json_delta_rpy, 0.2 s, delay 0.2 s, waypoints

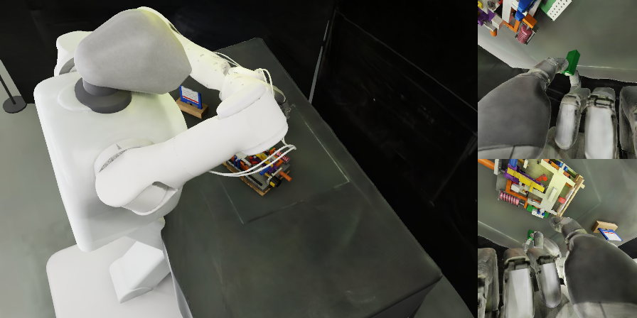R 427 5 212, -7 -8 -99, -100 -5 8, 24, tips -48 -79 197, -45 -109 197, -27 -77 97, -8 -80 92, 11 -86 81. L 543 56 97, 14 -35 -93, 95 31 2, 11, tips -43 83 192, -45 103 191, -27 78 98, -5 79 94, 13 85 84. Camera -59 -776 1223, 29 53 -80, 89 -46 1

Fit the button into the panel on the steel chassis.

{"right": {"rotation": {"roll": 0.0, "pitch": 0.0, "yaw": 0.1}, "grip": 0.29, "thumb": {"thumb_x": 0.3, "thumb_y": -0.6, "thumb_z": -0.3}, "index": {"index_x": 0.2, "index_y": 0.6, "index_z": -0.2}, "ring": {"ring_x": 0.0, "ring_y": 0.1, "ring_z": 0.1}}, "left": {"position": {"x": -62.9, "y": 16.0, "z": 45.2}, "rotation": {"roll": -22.4, "pitch": 17.9, "yaw": 18.1}, "grip": 0.00, "thumb": {"thumb_x": 0.0, "thumb_y": -0.1, "thumb_z": 0.0}, "index": {"index_x": -0.1, "index_y": 0.4, "index_z": 0.2}}}
